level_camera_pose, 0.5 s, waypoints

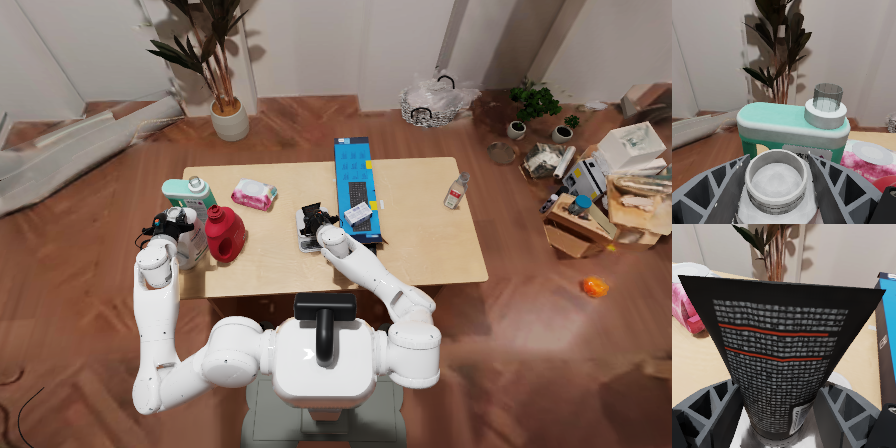R -64 1270 757, -36 51 78, 91 0 42, 44. L -498 1079 656, -12 34 93, 99 0 13, 42. Camera 1351, 2 87 50, 100 -2 0
R484818439464551578591500542044 L376770414488534593599500513042

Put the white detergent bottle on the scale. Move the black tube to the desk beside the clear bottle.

R484813439463551577590500543000 L376767414488534593599500513000
